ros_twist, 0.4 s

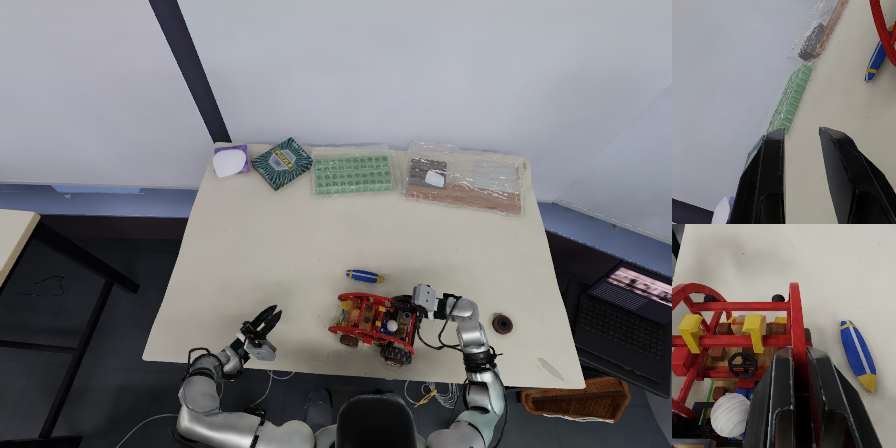R 328 -75 143, 23 89 -39, 97 -25 1, 7. L 290 222 151, 78 -63 -2, -35 -42 -84, 19. Camera 71 60 1021, 48 2 -88, 4 -100 0

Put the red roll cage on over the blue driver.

right_twist: {linear: {x: -0.006, y: -0.023, z: -0.021}, angular: {x: 0.16, y: -0.04, z: -0.02}}
right_gripper: {position: 0.000}
left_twist: {linear: {x: 0.000, y: 0.000, z: 0.000}, angular: {x: 0.00, y: 0.00, z: 0.00}}
left_gripper: {position: 0.019}
